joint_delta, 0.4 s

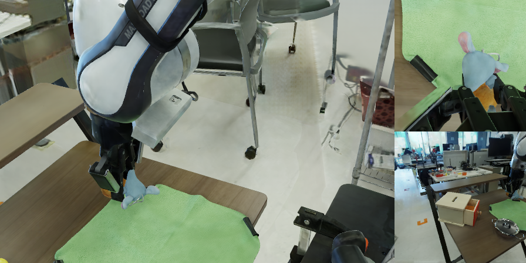R joints -11 49 8 -97 -11 146 -8, 663 -45 77, 1 -1 -100, -20 98 -1, 31. Camera 207 425 601, 46 -71 -54, -84 -54 0

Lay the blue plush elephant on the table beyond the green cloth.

R467604499689511413438469
